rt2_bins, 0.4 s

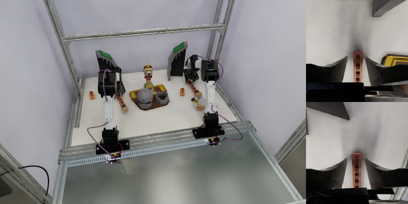R 523 -348 20, 51 4 -86, 7 -100 -1, 59. L 462 257 19, 48 13 -87, 25 -97 -1, 60. Camera -687 178 999, 72 -13 -69, -18 -98 0

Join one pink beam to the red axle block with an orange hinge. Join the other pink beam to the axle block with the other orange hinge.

0 128 128 128 128 128 128 74 128 128 128 128 128 128 76
